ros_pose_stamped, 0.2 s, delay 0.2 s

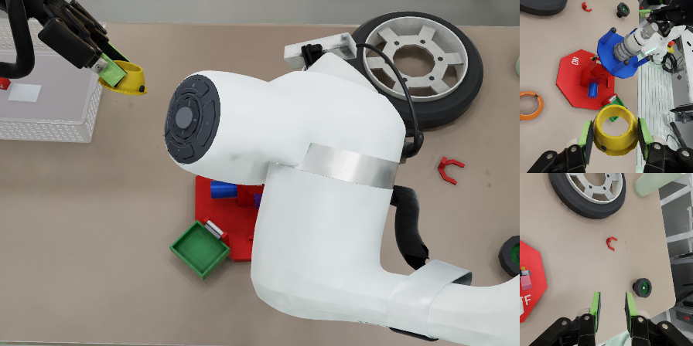R 349 -139 226, 35 -56 -75, -17 -83 53, 29. L 448 182 265, -36 -69 -63, -80 -13 59, 51. Camera -13 -8 861, 47 2 -88, 2 -100 -1
right_pose: {position: {x: 0.3488, y: -0.1394, z: 0.2256}, orientation: {x: 0.936, y: -0.030, z: 0.196, w: 0.290}}
right_gripper: {position: 0.0288}
left_pose: {position: {x: 0.4483, y: 0.1820, z: 0.2647}, orientation: {x: 0.749, y: -0.505, z: 0.047, w: 0.426}}
left_gripper: {position: 0.0506}

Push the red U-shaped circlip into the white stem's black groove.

right_pose: {position: {x: 0.3726, y: -0.1846, z: 0.1998}, orientation: {x: 0.915, y: -0.242, z: 0.187, w: 0.263}}
right_gripper: {position: 0.0295}
left_pose: {position: {x: 0.4228, y: 0.1147, z: 0.3244}, orientation: {x: 0.767, y: -0.482, z: 0.235, w: 0.353}}
left_gripper: {position: 0.0112}
